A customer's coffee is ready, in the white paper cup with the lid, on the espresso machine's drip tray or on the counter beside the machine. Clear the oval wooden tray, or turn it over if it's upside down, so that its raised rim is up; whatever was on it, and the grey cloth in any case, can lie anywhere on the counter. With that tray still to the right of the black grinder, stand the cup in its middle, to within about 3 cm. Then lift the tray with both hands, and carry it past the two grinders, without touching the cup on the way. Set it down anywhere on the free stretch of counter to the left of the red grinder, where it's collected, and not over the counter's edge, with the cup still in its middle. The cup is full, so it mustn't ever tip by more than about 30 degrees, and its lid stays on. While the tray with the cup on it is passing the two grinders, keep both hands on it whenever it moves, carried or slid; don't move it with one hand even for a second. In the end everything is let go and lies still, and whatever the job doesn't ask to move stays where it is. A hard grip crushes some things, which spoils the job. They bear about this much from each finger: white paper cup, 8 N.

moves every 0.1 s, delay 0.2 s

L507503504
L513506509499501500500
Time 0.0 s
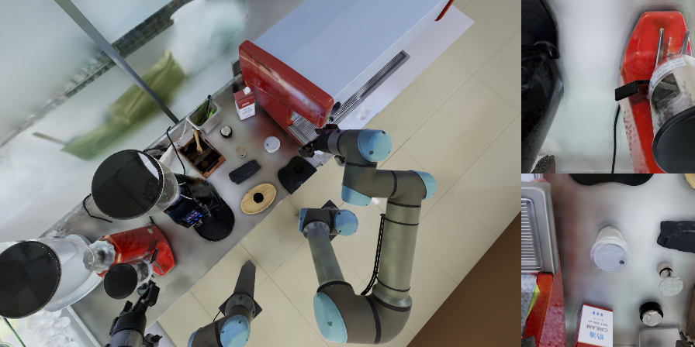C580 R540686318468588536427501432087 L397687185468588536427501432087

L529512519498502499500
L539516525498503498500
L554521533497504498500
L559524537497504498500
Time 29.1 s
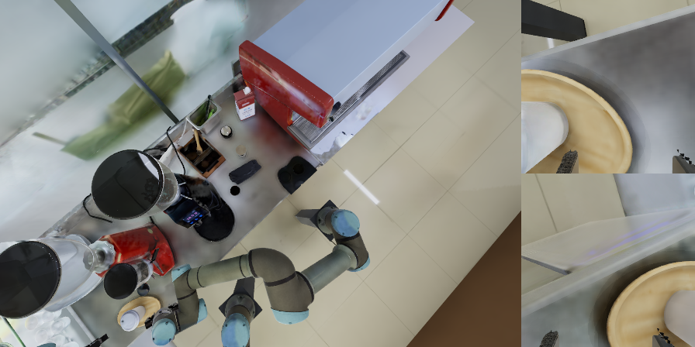C580 R380772132458589482418454465062 L315770104535591521422541453062

R500497500
hold
hold
hold
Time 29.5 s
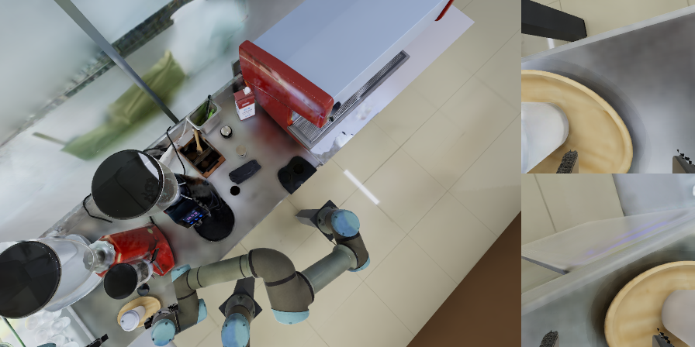C580 R379771132457589482418454465062 L315770103535591521422541453062

hold
hold
hold
hold
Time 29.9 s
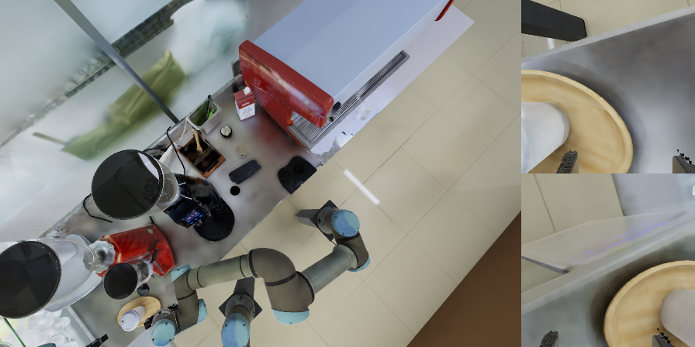C580 R379771132457589482418454465062 L315770103535591521422541453062

hold
hold
hold
hold
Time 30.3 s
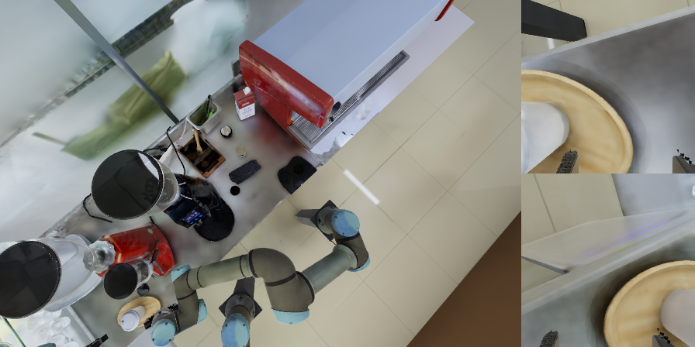C580 R379771132457589482418454465062 L316770103535591521422541453062

hold
hold
hold
hold
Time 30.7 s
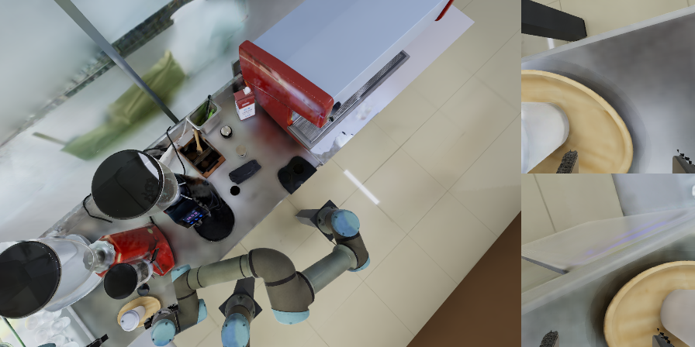C580 R379771132457589482418454465062 L316770103535591521422541453062

done
